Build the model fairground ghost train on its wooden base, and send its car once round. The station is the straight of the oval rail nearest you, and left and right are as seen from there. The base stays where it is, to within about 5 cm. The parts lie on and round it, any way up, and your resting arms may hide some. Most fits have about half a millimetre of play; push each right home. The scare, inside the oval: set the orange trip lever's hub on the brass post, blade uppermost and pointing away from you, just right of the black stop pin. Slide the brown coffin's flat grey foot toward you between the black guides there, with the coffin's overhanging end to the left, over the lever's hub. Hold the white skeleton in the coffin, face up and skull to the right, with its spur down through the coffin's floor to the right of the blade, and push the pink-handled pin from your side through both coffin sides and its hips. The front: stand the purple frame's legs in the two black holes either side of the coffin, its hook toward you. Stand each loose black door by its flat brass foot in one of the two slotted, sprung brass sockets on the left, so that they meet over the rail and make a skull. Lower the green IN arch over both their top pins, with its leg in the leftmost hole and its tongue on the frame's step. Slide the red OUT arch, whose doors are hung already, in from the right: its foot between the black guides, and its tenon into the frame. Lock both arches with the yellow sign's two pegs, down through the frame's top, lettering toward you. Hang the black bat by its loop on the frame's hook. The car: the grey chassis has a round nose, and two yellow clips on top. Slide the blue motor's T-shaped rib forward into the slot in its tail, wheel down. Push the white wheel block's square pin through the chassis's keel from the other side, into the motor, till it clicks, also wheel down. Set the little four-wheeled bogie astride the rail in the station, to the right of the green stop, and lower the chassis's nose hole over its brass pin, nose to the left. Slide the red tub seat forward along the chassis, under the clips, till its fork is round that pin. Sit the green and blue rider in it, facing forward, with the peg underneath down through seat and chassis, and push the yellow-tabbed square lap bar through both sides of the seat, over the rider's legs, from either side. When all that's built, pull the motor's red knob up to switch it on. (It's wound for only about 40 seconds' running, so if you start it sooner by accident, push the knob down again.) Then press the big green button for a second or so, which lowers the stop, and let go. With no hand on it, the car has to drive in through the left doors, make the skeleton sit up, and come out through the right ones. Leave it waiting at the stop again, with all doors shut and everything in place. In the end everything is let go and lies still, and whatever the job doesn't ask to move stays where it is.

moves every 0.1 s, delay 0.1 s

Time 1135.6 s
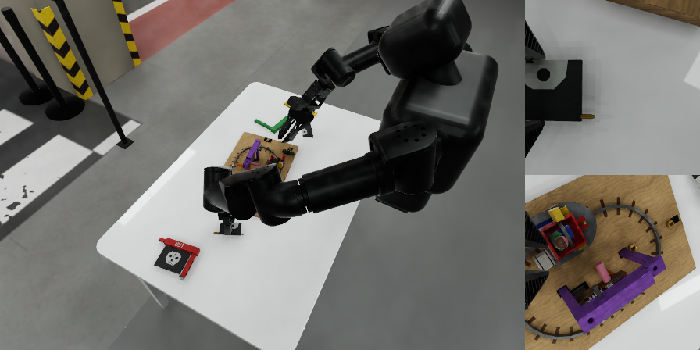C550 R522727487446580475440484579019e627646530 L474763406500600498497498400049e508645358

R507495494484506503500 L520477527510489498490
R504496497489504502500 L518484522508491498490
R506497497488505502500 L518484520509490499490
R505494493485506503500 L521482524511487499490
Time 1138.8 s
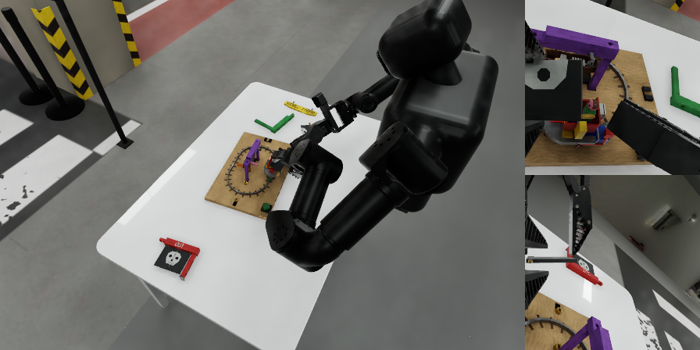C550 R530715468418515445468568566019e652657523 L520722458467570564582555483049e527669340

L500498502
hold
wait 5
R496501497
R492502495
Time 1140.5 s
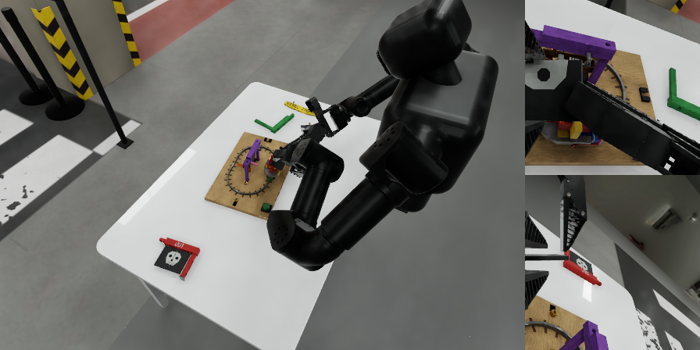C550 R523717463418515445468568566019e647662520 L520722458467569564582555484049e527670341

R494501496
R495501496
R497500497
hold
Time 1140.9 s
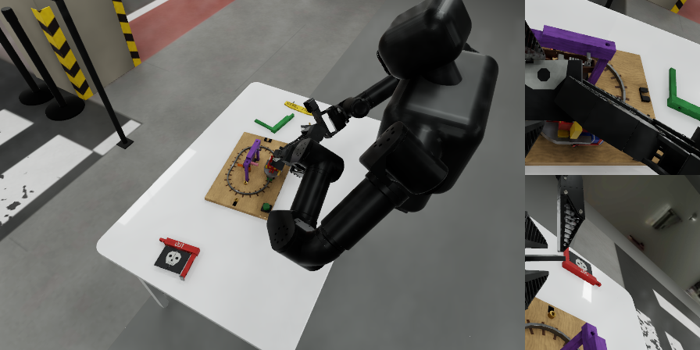C550 R521717462418515445468568566019e646663520 L520722458467569564582555484049e527670341

R499500499500500500481
R500500499500500500481
R500499499500500500487
hold
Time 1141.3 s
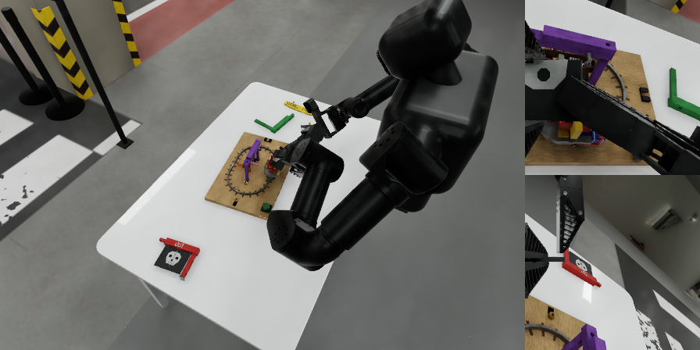C550 R521717462418515445468568566004e646663520 L520722458467569564582555484049e527670341

hold
hold
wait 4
L501500500501500500514
L501500500501500500513
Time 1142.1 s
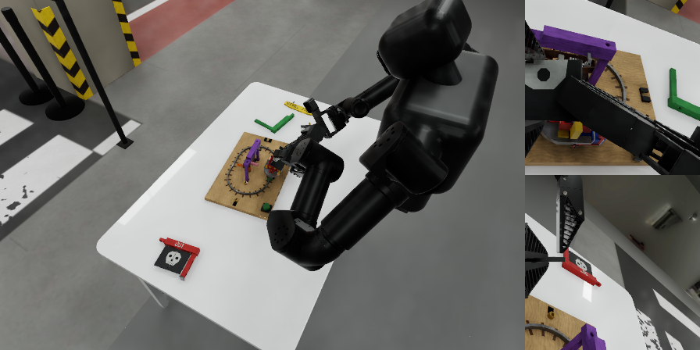C550 R521717462418515445468568566004e646663520 L520722458467569564582555484050e527670341

L501500500500500500511
L498501499499500500505
hold
hold
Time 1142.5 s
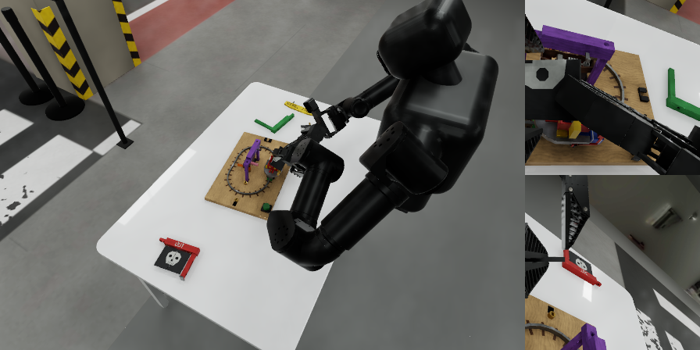C550 R521717462418515445468568566004e646663520 L520722459467569564582555484060e527670340

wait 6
L502495496
L504491492
L507484487
L508481483
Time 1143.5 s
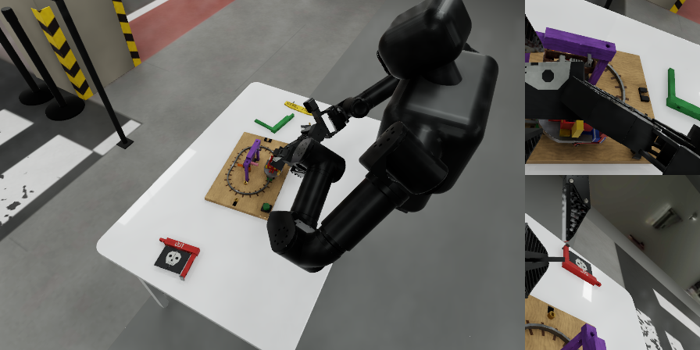C550 R521717462418515445468568566004e646663520 L521719456467569564582554483060e527669339

L494492482499499498500
L478507482497499496500
L472512484496498497500
L471513487496498497500
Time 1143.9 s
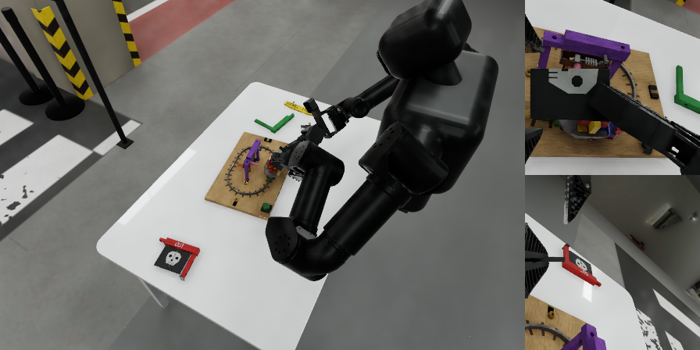C550 R521717462418515445468568566004e646663520 L516719448469573561585550482061e526664332

L472516489495499495500
L466518487494498495500
L478510492497498497500
L479510492497498497500
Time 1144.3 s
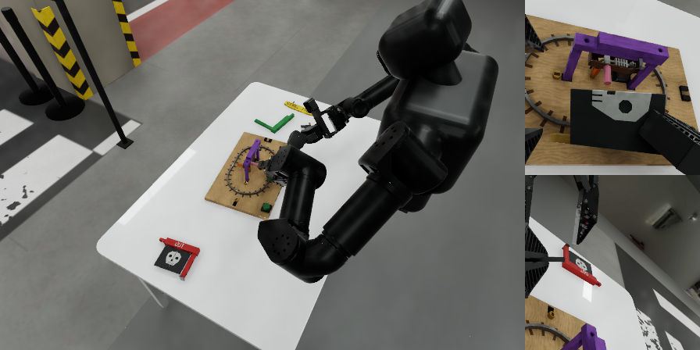C550 R521717462418515445468568566004e646663520 L506725444473579556588543481061e524659329

L477515491496499495500
L468518487495498495500
L480512491496499497500
R501498494504496500497 L480512492496499498500
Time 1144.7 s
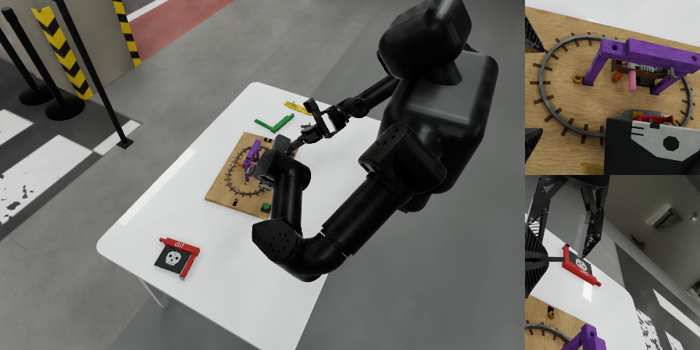C550 R521717462418515445468568566004e646663520 L497731440478583551591536480061e523657329

R503496487508493500497 L477516491496499496500
R502494490506494501497 L479513492497499497500
R500497489508492500497 L483510493498499499500
R498500488513488499497 L485511494498499498500
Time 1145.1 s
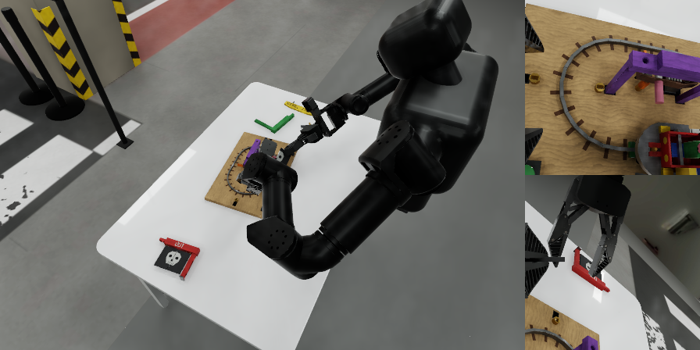C550 R523717458424522439462561569004e643661522 L490735437481586548593532479061e521656330

R493497489515487500497 L489508496
R491497491515487501497 L496502499
R490499491514486500497
R489500492514486500497 L502500501
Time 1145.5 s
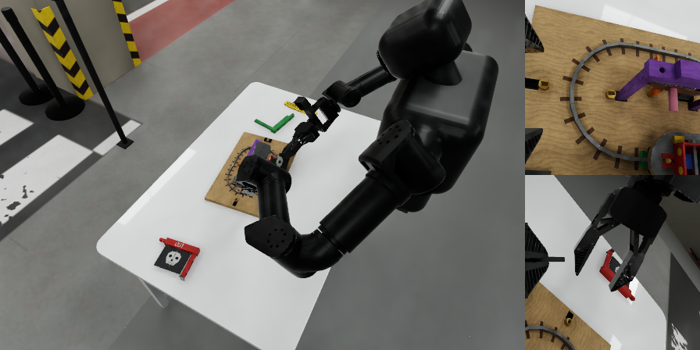C550 R521718454435534432450548572004e637659524 L487737435482587546593530480061e521655331

R487501495514487500497
R488502494514487500497
R486503495515487500497
R484504495515487500497
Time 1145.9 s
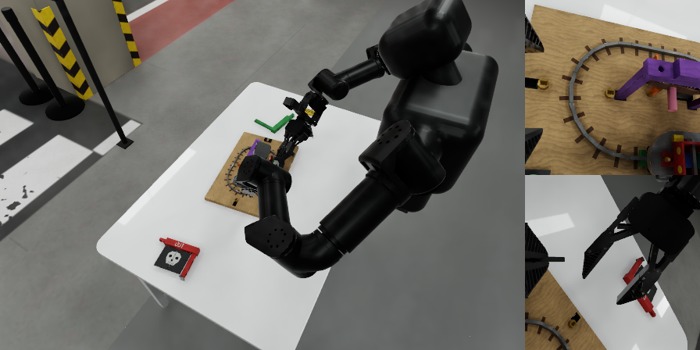C550 R516720452450551429435532569004e623657524 L487737435482587546593530480061e521656331

R481505497514487500497
R480506498514486500497
R478508500515487500497
R475510501515487500497
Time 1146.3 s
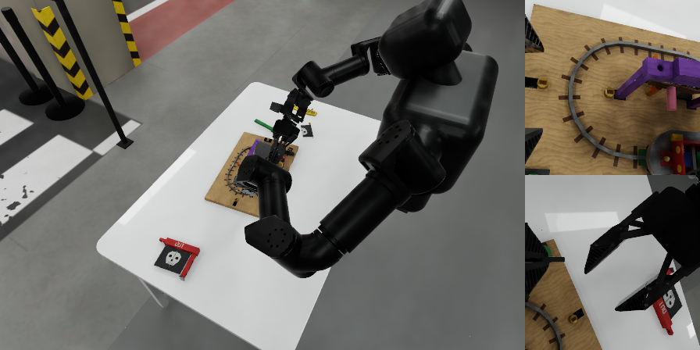C550 R510722451462563432424520561004e609655522 L487737436482587546593530480061e521656331

R473512502515487500497e456493482
R470514504515487500497e456492478
R468515505514488499497
R468515507513489500497
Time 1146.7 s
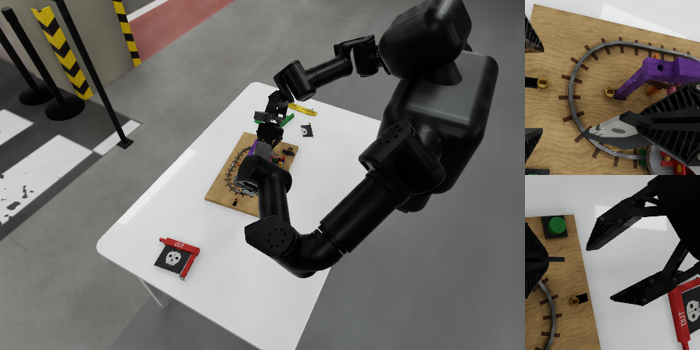C550 R499727451475576441413509548004e592651514 L487737435482587546593530480061e521656331

R476512507509492500497
R480511506507495500497
R481510507506496500497
R483508504505496500497
